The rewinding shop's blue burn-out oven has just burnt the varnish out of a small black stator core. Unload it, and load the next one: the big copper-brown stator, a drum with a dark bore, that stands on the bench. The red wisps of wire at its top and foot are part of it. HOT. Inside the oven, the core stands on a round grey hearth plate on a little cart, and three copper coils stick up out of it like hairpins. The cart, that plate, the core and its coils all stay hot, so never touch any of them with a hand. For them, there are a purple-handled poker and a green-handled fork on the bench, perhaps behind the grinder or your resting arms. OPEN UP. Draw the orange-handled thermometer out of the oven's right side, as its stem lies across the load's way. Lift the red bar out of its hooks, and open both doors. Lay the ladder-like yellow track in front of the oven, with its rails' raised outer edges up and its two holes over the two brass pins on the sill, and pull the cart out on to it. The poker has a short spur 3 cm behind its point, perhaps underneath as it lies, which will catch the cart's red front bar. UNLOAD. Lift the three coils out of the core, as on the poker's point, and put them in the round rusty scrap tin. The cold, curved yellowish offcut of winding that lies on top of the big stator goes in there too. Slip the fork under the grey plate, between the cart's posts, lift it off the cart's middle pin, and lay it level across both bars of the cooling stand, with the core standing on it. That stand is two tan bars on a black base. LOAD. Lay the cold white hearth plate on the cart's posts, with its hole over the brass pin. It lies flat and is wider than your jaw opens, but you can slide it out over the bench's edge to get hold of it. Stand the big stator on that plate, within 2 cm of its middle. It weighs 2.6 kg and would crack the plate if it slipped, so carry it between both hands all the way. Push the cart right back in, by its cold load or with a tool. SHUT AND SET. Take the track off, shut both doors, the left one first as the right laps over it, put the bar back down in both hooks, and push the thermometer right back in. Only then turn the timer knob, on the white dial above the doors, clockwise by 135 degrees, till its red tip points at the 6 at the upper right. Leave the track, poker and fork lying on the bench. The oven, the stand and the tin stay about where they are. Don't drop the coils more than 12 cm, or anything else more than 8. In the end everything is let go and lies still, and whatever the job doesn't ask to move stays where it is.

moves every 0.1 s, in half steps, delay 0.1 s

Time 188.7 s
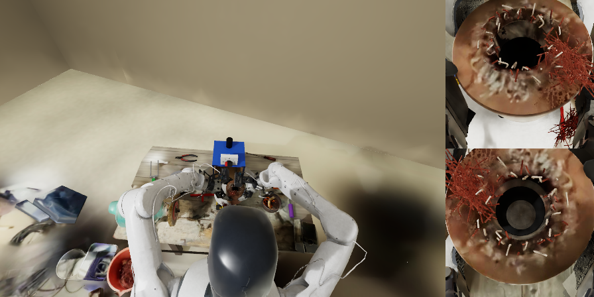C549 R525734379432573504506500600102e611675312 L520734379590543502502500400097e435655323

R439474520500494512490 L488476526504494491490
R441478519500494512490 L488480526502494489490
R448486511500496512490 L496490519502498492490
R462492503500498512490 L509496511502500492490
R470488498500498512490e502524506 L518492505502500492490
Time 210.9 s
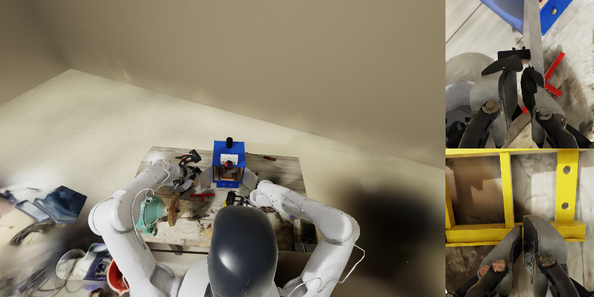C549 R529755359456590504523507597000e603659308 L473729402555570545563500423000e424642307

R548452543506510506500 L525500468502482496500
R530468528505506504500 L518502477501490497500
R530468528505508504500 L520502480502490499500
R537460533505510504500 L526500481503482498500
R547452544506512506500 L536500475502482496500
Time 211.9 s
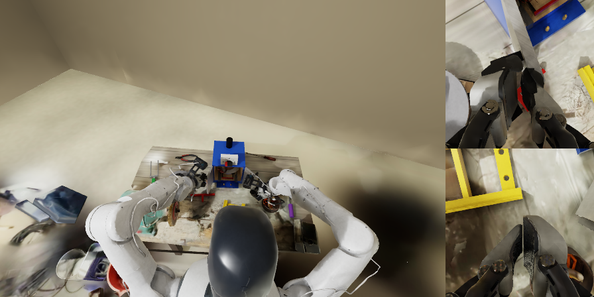C549 R547737375449584519538502593000e613659299 L483730395542565563583500445000e429636300

R531470530506512506500 L529502489503492498500
R537464536506514510500 L530502495503484498500
R546456547509516511500 L540504492503484498500
R531470530506510506500 L530506491502490499500
R524476537504512507500 L530506495502490499500
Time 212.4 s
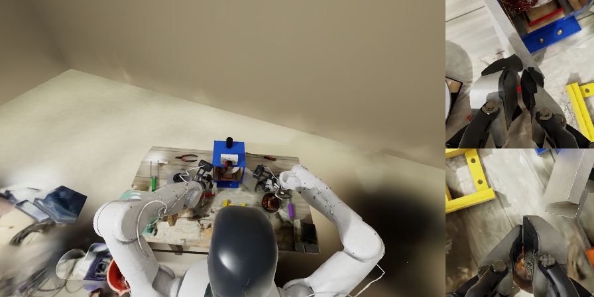C549 R556729384447579529548500588000e617660296 L490729393534562571590500456000e435635301

R526474552506516510500 L533504503504482500500
R530474559509518511500 L540504500504482500500
R525478558506516510500 L546504506504480500500
R520482558506514510500 L552504515506474498500
R510492534505508504500 L555504524508474497500
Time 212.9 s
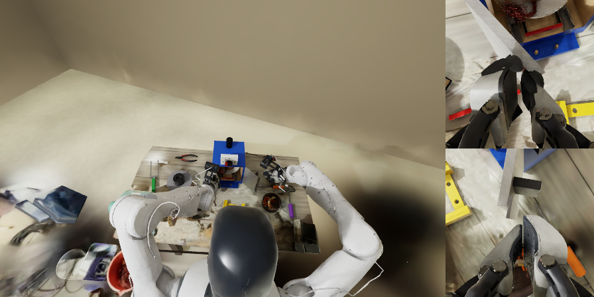C549 R563723397445573541560500580000e617662297 L498730395520559578597501475000e444636306

R501498509 L553504528506474498500
R496498500 L546504535506472498500
R494500499 L541502535507474500500
R496500498 L527504523504486500500
R497498499 L520502520504488500500
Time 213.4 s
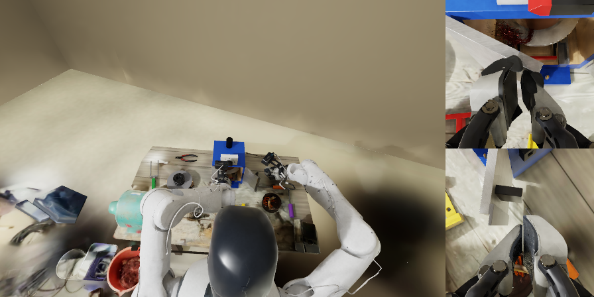C549 R564723400445571544562500578000e617662299 L508731403501554584600501499000e459643314

L513502525504484500500
L517502523504486500500
L511502517503490501500e541510498
L509502514503492501500e539506494
L505498516503492501500
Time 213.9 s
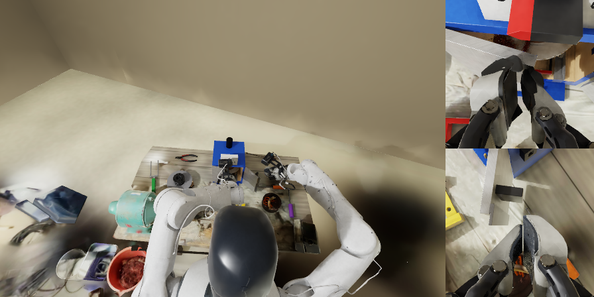C549 R564723400445571543562500579000e617662299 L511731407491552585599500510000e468647316

L503498517503492501500
L503500508
L503500508503496501500
L502502511503494501500
L502502511
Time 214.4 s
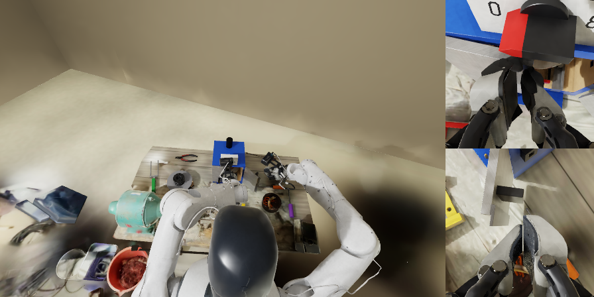C549 R563723400445571543562500579000e617662299 L511731410486550586599500516000e472649316

L500502504
hold
hold
hold
R485516507 L503488479
R474532514501502502500 L507476458
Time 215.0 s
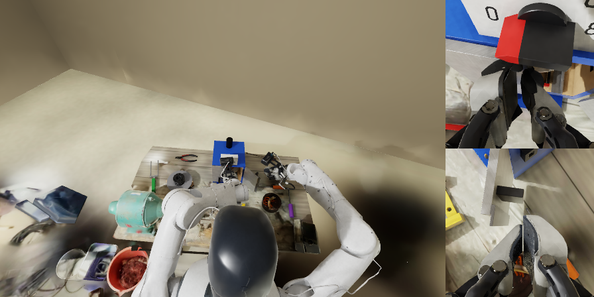C549 R563723400445571544562500579000e617662299 L511731411485549586599500517000e472649316

R468538501499508503500 L500482443497500499540
R469530484499514503500 L485498439494502499540
R468516468502516503500 L468522449493504500530
R473506465502516503500 L458538460493504500511e481484488
R472504463502516503500 L451546464491504501500e482488495
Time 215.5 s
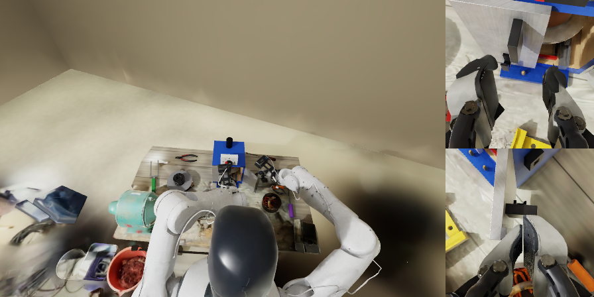C549 R556728399449569551571499571000e617662298 L508732398487553584599500516038e469643312

R482504476502510503500 L467528478
R479504478502510503500 L468528480494502499500
R477504479502516503500 L462538474493502497500
R466504472502516503500 L451548467491502501500
R476502480501510502500 L468534475494502502500
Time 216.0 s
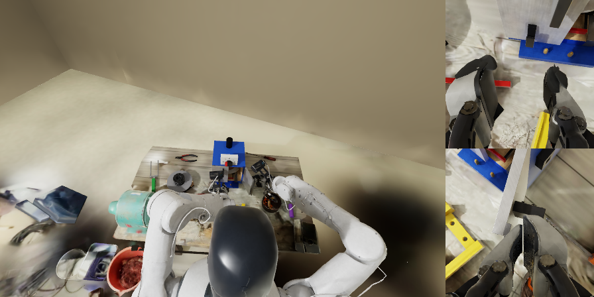C549 R550729394455566560580500560000e618659295 L498741391489558581599500513039e464642312

R473504484501508502500 L466534476494502499500
R468504487504514502500 L461540472492504498500
R459504481504516502500 L450550465490504499500
R470504483501510502500 L466534476493502500500
R469504489501508502500 L465536475493502500500
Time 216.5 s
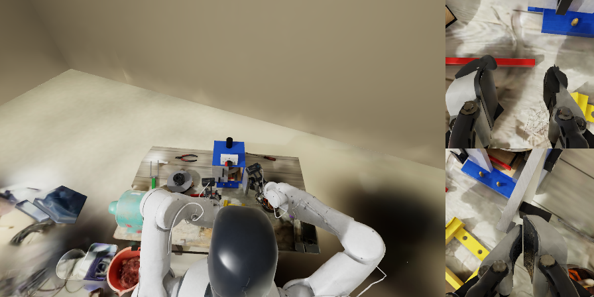C549 R543729390462564567587500549000e616657295 L489751385492563577599500510039e458642314

R466506495504516502500 L460542471493504500500
R454508491504516502500 L449552464490502499500
R468508490501508502500 L469530477493502500500
R463508497501512502500 L471528480494502502500
R455506507506524501500 L468534475494502499500
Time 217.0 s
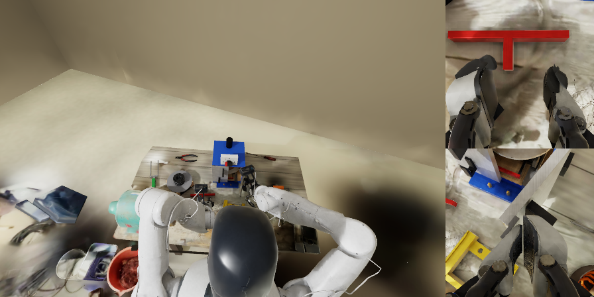C549 R536729390471561574593500537000e610657300 L481760379494567574600501507039e454644316

R438508511506526501500 L473528479
R439508515507526503500 L490510492
R443508526507526503500
R448508530506526501500e416512546
R454508536506526501500e409508536
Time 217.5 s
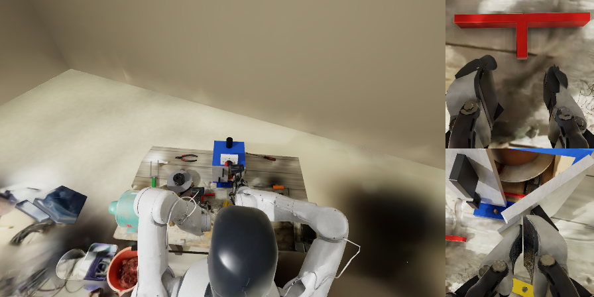C549 R523730395490556582599501512000e596661312 L477764376495569572600500507039e452645318

R465504539508522497500
R478504528504516500500
R483506522503514501500
R489504524503514501500e444492502
R492504524503512498500e447490498
